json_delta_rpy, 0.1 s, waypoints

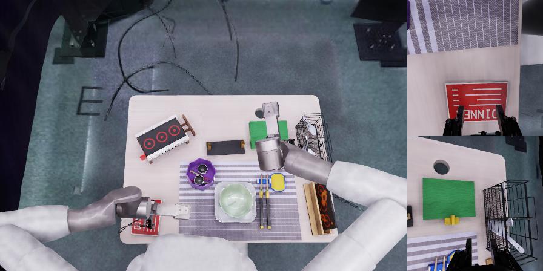R 450 -303 193, 41 -36 -84, -3 -92 39, 27. L 221 148 81, -1 -7 -100, -100 6 0, 49. Camera 74 -17 1281, 35 -1 -94, -1 -100 1

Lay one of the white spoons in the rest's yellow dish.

{"right": {"position": {"x": 9.6, "y": -50.1, "z": -10.0}, "rotation": {"roll": -0.3, "pitch": -0.1, "yaw": -1.0}, "grip": 0.40}, "left": {"position": {"x": -0.7, "y": 0.5, "z": -0.7}, "rotation": {"roll": -0.3, "pitch": 0.1, "yaw": 0.8}, "grip": 0.72}}
